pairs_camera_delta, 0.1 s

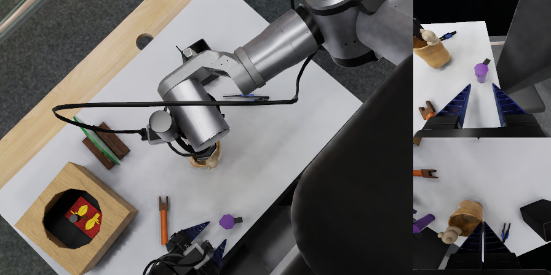R -6 -8 925, -1 16 99, -14 -98 16, 6. L 19 216 929, 60 -48 64, 69 71 -11, 53. Camera 995, 0 -16 -99

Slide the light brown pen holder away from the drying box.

R: position x=+7 y=-3 z=+1 rotation rx=+0.1 ry=-2.5 rz=-14.9 grip=-6 | L: position x=+0 y=+0 z=+0 rotation rx=+0.0 ry=+0.1 rz=+0.0 grip=+1
